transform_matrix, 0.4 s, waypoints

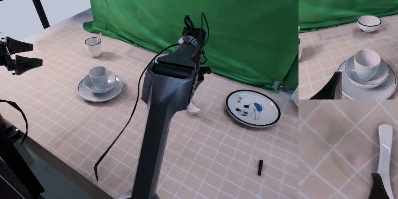R 485 -166 71, 15 2 -99, 74 -66 10, 37. L 180 229 228, 89 -34 -30, -36 -93 0, 95. Camera -111 -401 604, 60 41 -69, 57 -82 0
right matrix: 0.653 0.742 0.153 0.485 0.749 -0.662 0.016 -0.166 0.113 0.104 -0.988 0.071; gripper: 0.037
left matrix: 0.279 -0.358 0.891 0.180 -0.112 -0.934 -0.341 0.229 0.954 -0.004 -0.300 0.228; gripper: 0.095

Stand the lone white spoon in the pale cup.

right matrix: 0.657 0.745 0.112 0.499 0.749 -0.662 0.010 -0.158 0.082 0.078 -0.994 0.013; gripper: 0.036
left matrix: 0.279 -0.359 0.891 0.180 -0.112 -0.933 -0.341 0.229 0.954 -0.004 -0.301 0.227; gripper: 0.096
